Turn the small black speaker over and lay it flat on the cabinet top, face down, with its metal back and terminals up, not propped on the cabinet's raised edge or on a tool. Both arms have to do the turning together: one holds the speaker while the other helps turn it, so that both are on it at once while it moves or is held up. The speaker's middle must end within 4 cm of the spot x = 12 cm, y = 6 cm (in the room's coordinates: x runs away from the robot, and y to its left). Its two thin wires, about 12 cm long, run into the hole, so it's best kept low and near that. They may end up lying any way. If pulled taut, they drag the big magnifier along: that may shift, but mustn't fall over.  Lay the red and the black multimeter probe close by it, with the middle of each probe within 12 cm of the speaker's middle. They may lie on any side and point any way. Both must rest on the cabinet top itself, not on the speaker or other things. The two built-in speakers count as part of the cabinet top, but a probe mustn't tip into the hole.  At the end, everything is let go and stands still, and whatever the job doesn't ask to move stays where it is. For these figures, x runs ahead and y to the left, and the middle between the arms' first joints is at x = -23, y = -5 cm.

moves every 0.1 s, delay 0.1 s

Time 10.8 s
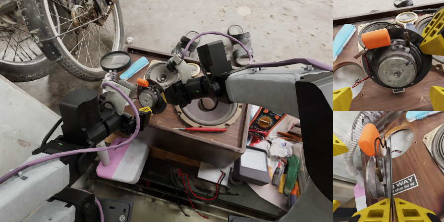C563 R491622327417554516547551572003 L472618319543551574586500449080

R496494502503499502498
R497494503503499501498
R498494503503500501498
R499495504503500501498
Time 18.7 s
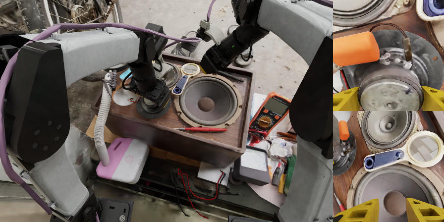C563 R526616348453587510560524576027 L481632328504600502585498448059

R554534496499491462500 L498507499499499503490
R553533496499491462500 L499508499499499503490
R552531497499492463500 L498510499499499503490
R549530498499492465500 L497510498498499503490
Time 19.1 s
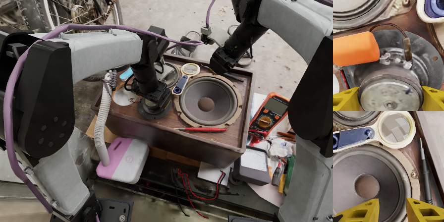C563 R536619351476596515560503580027 L482634329503600502585498447059

R544529496498493469500 L495508497498498503490
R539529492496494472500 L495504497498498503490
R535528490494495475500 L495503497498498503490
R531525489494495477500 L495503497499498503490
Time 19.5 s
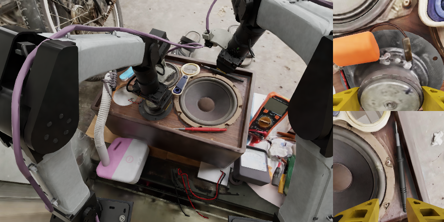C563 R544622354492597521557487581027 L482636329503600501585498447059

R529523489494495479500 L495504497498498503490
R527524487493495479500 L495504497498498503490
R527523487493496480500 L495504497498498503490
R524521486492496482500 L496504497498498503490
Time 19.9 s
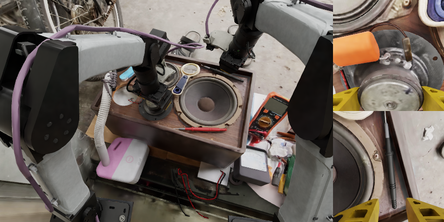C563 R547623356500597525553479582027 L482636329503600502585498447059

R522520484491497484500 L496505497498498502490
R520518483491498486500 L495506497498498502490
R518519482490498487500 L496506497498498502490
R517519481490498487500 L497506496
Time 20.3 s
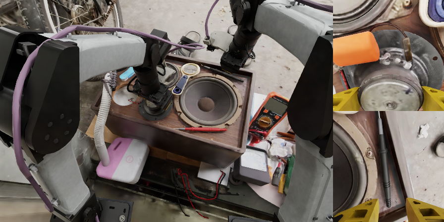C563 R548624357503597526552476582027 L482636329502600502585499448059

R517518482490498488500 L497505496
R515517482490498489500 L497505496
R513513486492499491500 L497505496
R510509490494500493500 L497505496
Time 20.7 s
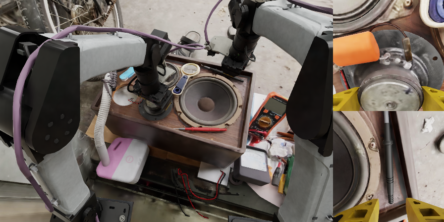C563 R550627354509598520548478585027 L482636329501600502585500448059

R506504494497500496500 L497505496
R503500498 L497505496
L497505496
R500498501 L497505496
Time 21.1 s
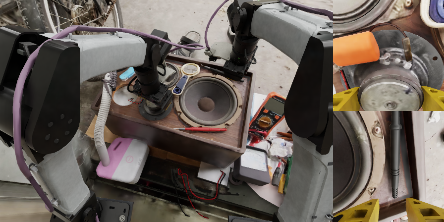C563 R552628352513598517547479586027 L482636329501600502585500448059

R499498502 L497505496
R499498502 L497505496
R499498502 L497505496
R499498501 L497505496
R499498501 L497505496
L497505496
L498505496
L497505496
L497505496
L497505496
L498505496
L497505496
L497505496
L497505496
L497505496
R500507506503501499492 L497505496498500501521
R500516511505502498492 L497505496498500501521
R501521511504502498495 L497504496498500501519
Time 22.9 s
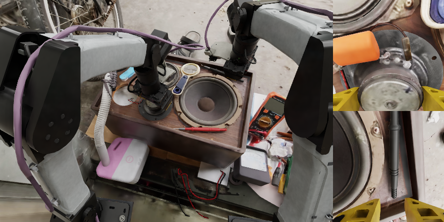C563 R552629353513597519547477585020 L482638329501600501586500448078

R502524510503502498500 L498498498
R503525507 L500487500
R503525504 L500480501
R504523501 L498465500
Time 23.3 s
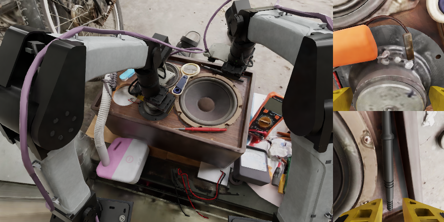C563 R552633355513597522548475584020 L482639328500600499586500448079

R504519501 L497451501
R504518501 L496439501503500498500
R504516500 L497449501503500498500
R504517500 L491453495503500498500
